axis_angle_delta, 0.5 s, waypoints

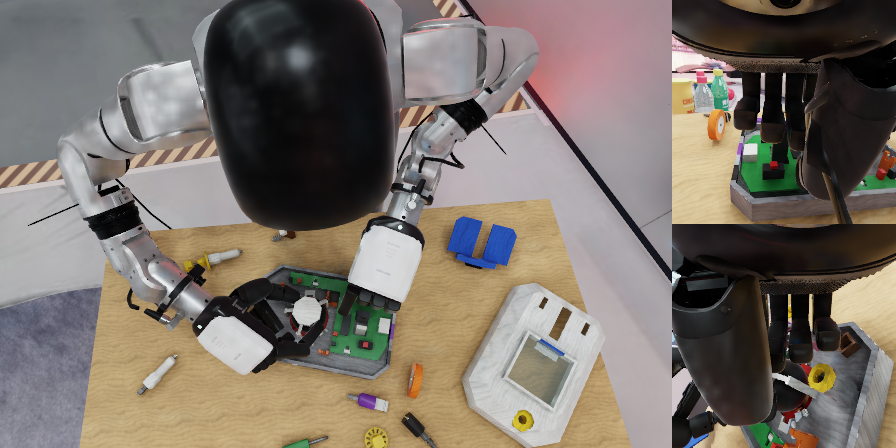R 159 -37 235, -39 76 -51, 89 46 0, 42, tips 6 79 205, -10 175 199, -14 78 131, -32 80 122, -51 87 115. L 138 45 227, -12 -49 -87, -82 54 -19, 14, tips -58 -101 196, -69 -159 185, -50 -79 119, -66 -79 108, -83 -84 96. Camera 295 -6 895, -39 5 -92, 13 99 0

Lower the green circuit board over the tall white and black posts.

right position: 0.0 -0.1 -0.1; rotation: -0.50 0.64 -0.58 0.3; gripper: 2.0; thumb: 0.0 -0.1 0.0; index: 0.0 0.1 0.0; ring: 0.0 0.0 0.0
left position: -0.1 0.0 -0.7; rotation: 0.97 -0.13 -0.18 0.3; gripper: 0.0; thumb: 0.0 0.0 0.0; index: 0.0 0.1 0.0; little: 0.0 0.0 0.0
